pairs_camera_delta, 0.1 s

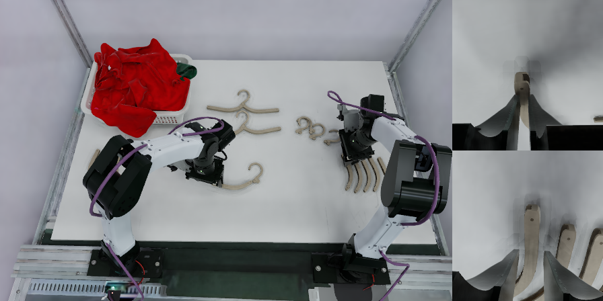R 389 33 1033, -3 26 96, 98 -18 8, 24. L -27 101 998, 0 49 87, 26 -84 48, 11. Camera 947, -1 -48 -87

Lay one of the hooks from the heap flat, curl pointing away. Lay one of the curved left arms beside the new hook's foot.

R: position x=+0 y=+4 z=+5 rotation rx=-0.2 ry=+0.1 rz=+0.1 grip=-1 | L: position x=+0 y=+2 z=+6 rotation rx=+0.1 ry=+0.1 rz=-0.2 grip=-11
